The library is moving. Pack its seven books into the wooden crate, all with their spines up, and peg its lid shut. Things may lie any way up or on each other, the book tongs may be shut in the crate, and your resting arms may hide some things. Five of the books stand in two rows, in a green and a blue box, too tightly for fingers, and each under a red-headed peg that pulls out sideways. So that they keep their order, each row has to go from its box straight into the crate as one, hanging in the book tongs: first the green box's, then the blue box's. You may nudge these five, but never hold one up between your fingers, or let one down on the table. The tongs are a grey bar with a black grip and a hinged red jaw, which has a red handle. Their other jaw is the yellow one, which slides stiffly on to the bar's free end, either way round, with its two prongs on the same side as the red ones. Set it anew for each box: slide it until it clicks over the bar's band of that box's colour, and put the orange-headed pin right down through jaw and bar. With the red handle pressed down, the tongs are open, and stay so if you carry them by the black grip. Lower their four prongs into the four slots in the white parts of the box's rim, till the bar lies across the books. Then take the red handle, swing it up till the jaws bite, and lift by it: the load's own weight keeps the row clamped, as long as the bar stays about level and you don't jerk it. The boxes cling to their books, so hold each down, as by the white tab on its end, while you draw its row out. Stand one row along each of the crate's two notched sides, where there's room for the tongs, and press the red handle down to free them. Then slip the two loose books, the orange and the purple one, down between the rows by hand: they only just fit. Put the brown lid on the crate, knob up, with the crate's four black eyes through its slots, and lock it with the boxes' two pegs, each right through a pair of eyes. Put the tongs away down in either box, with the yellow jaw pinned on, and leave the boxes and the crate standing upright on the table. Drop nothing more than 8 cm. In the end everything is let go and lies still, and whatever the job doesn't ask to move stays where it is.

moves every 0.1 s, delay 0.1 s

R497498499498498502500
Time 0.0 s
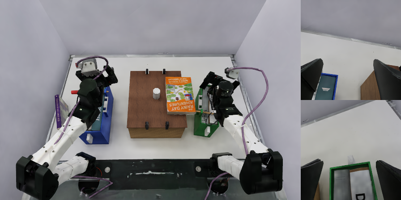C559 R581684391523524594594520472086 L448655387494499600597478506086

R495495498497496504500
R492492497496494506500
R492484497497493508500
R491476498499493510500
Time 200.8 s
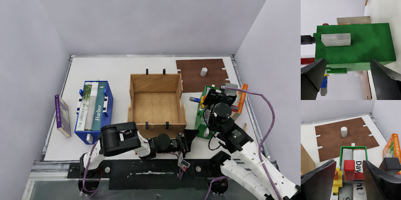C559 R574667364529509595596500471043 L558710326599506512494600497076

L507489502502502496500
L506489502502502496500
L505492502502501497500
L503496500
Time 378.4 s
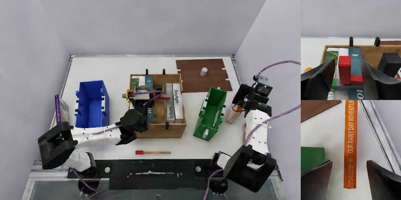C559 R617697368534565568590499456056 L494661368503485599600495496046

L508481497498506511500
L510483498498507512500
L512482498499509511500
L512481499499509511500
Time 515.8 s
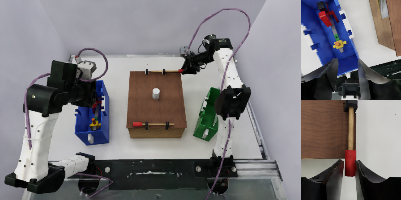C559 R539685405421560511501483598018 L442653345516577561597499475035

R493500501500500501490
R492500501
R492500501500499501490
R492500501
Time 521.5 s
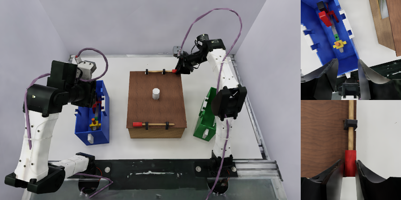C559 R532685405421560511501483599018 L442653345516577561597499475035

R486500501
R484500501
R482500501
R485500501
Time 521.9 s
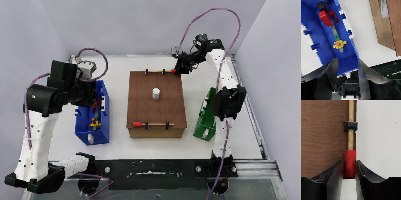C559 R530686405422561511501483599018 L442653345516577561597499475035

R488500501499500503490
R490500501500499503490
R491500501500499503490
R491500501500499503490
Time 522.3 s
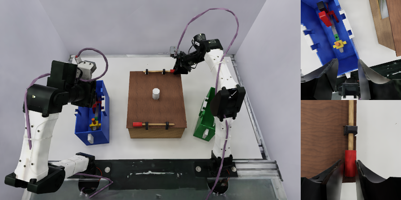C559 R529686405422561511501483599018 L442653345516577561597499475035

R491500501500499503490
R492500501500499503490
R494499500499500503490
R496499500
R498499500
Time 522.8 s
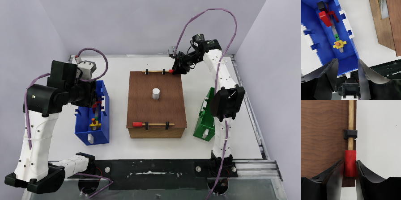C559 R527686405421560511501484599017 L442653345516577561597499475035

R499498500
hold
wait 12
R499499500501499501519
R499499500501499501519
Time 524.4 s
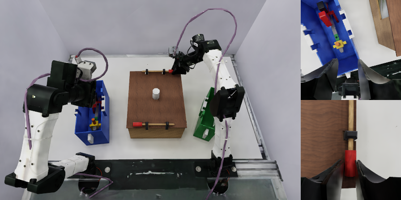C559 R527686405420560510501484599018 L442653345516577561597499475035

R500499500500499500518
R504504496498501497500
R506507495497501496500
R506507495497501495500
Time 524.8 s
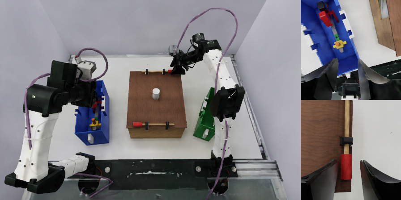C559 R525684406418556511500481598035 L442653345516577561597499475035

R506507495497501496500
R512500495497501496500
R519491496498501496500
R523483497
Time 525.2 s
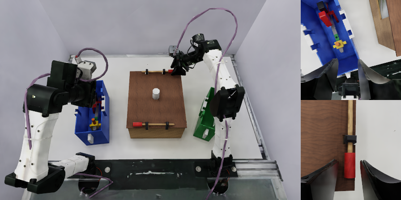C559 R526683404419558510500483599035 L442653345516577561597499475035

R527481499
R520501500496500498500
R511519499492500498500
R503528499490499498500
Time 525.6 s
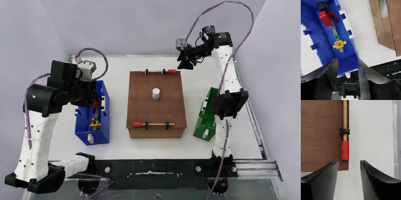C559 R533672404419557515501477597035 L442653345516577561597499475035

R500525502492499499500
R500522503494499499500
R500520505495499500500
R499516505496499500500
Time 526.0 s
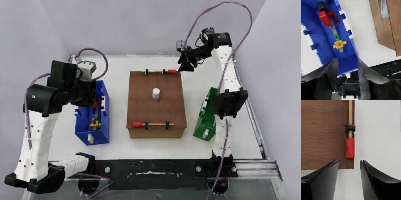C559 R533675403420559512500481598035 L442653345516577561597499475035

R499510503
R499503501
R500496499
R500493499
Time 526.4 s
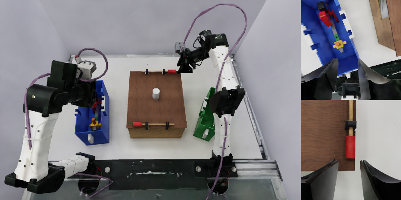C559 R533680404420560509500485599035 L442653345516577561597499475035

R500494499
R500494499
R500494499
R500494499
R500494499
R500495499
R500495499
R500495499
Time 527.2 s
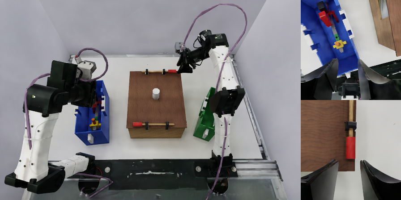C559 R533679404420559509500485599035 L442653345516577561597499475035

R500495499
R500496500
R501497500
R500498500
hold
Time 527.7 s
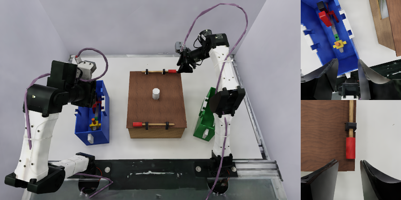C559 R533679404420559509500484599035 L442653345516577561597499475035

hold
hold
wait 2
R509495499498507497500
R517489498495514495500
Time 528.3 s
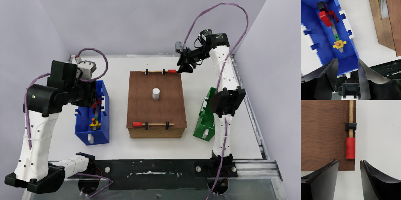C559 R533678404420559510500484599035 L442653345516577561597499475035

R525484496493521493500
R530484496491526492500
R532489496490528491505
R531494498489529491505
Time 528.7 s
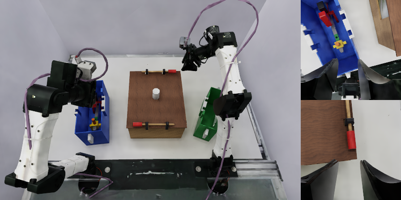C559 R540669400425562522517487598036 L442653345516577561597499475035

R531498500489530491505
R532500501489531492500
R532501501489531493500
R533499501490532494500
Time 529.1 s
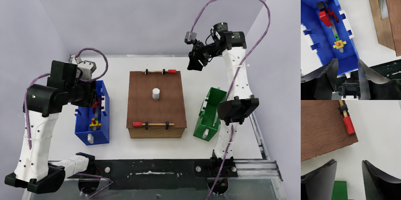C559 R547664398435568534540493591041 L442653345516577561597499475035

R533499501492532494500
R533500500492532494500
R533500499493533495505
R533499501494533495505
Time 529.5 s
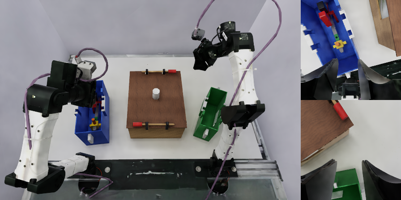C559 R555660395448572545562496578042 L442653345516577561597499475035

R533502501494533496506
R533502502495533496500
R533504502495533496500
R533504502496534497500
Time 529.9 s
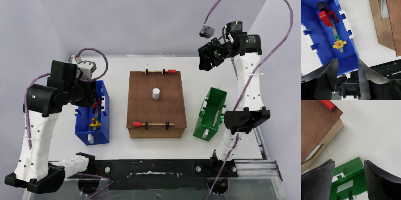C559 R562658392462576553581499559047 L442653345516577561597499475035

R532503502497534497500
R532503501497534498500
R526504505499526498500
R524505506499525498500
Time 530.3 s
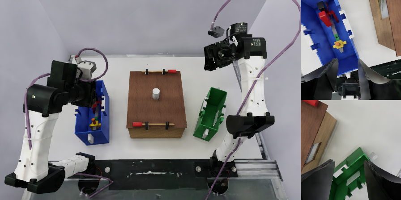C559 R568656389476577559593501537047 L442653345516577561597499475035

R523507506499523498500
R522506506499523498500
R519506507500518497500
R518505507501517497500
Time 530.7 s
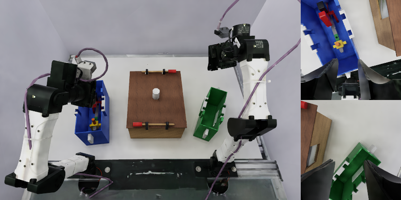C559 R571656387485578561598502522047 L442653345516577561597499475035

R517505507500516497500
R518505506500516497500
R519505506501517497500
R519504505501517497500
